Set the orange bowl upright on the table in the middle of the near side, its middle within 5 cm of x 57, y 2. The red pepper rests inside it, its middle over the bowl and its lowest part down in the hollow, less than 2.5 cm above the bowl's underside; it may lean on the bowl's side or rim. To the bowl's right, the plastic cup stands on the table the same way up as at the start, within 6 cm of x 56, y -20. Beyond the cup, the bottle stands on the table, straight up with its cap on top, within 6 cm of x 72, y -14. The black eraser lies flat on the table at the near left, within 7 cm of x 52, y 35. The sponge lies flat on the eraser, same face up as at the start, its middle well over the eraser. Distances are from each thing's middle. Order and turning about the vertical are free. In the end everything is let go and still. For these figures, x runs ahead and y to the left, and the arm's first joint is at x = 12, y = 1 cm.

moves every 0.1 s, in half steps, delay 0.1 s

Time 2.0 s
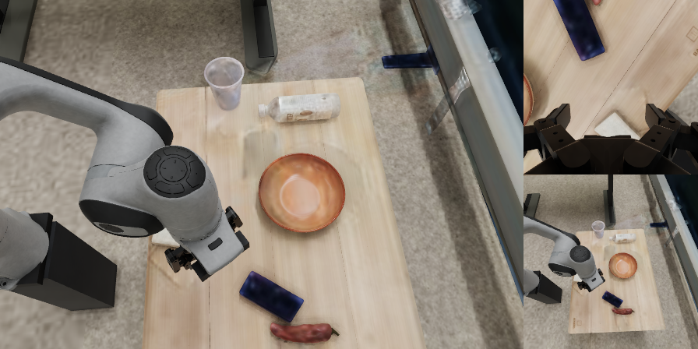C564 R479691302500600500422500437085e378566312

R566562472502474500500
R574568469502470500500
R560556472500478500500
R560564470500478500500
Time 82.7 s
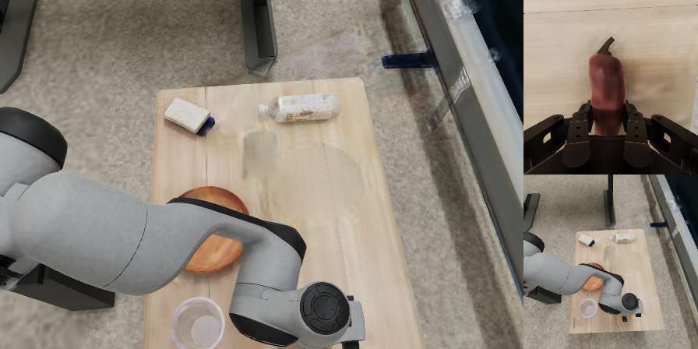C564 R525727270501600500503500400031e426603294

R488448499
R486468499
R484480501
R484482501
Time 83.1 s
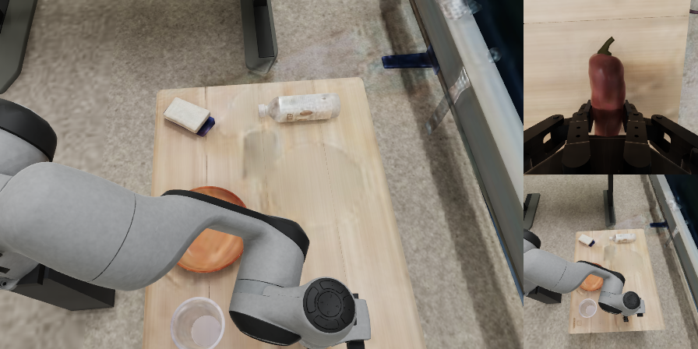C564 R526721269501600499503499400031e424601294

R484482501
R486482501
R488482499
R490486499
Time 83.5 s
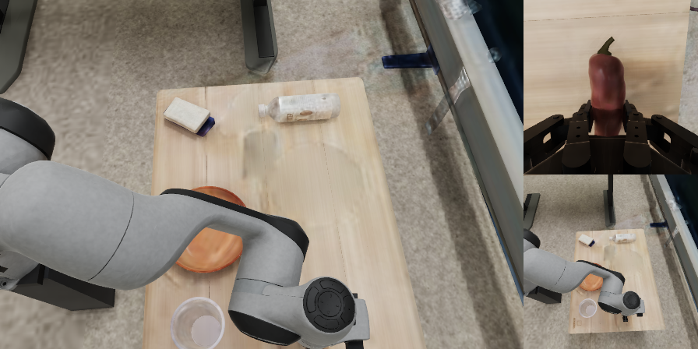C564 R525720270500600499502499400031e424600294

R494492500
hold
R500504502
R502506502
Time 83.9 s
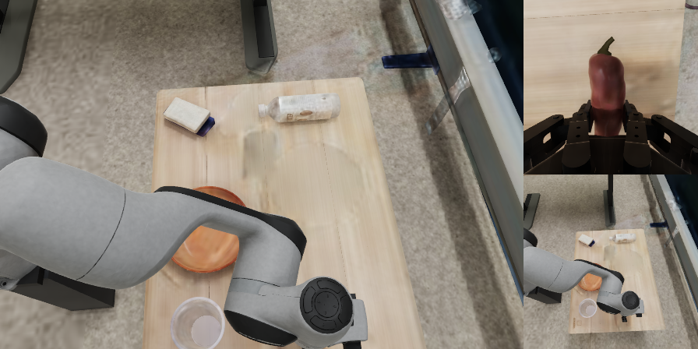C564 R523718269500600500502500400031e422598294

R504506502
R506504500
R506502498
R506502498
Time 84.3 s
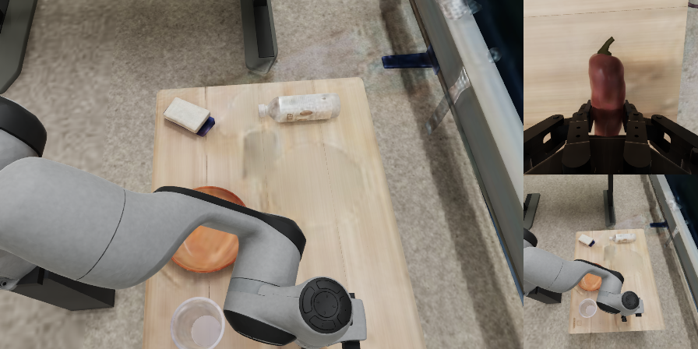C564 R523718270500600500501500400031e422598294

R506502498
R506502498
R506502498
R493494512
R478488525
R459480545
R438472560
R432468562
R421466567
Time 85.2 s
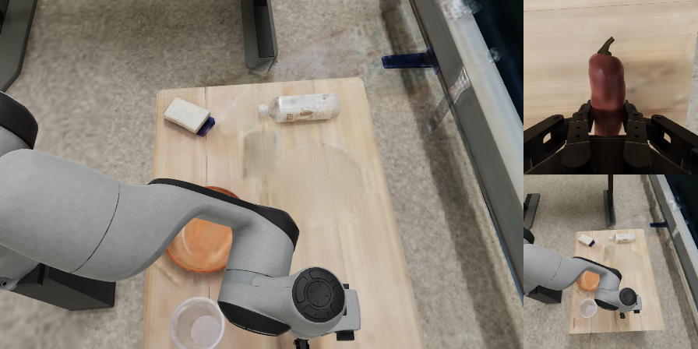C564 R520718275499600501502501400031e420595296

R417468569
R413472570
R409478572
R409482574
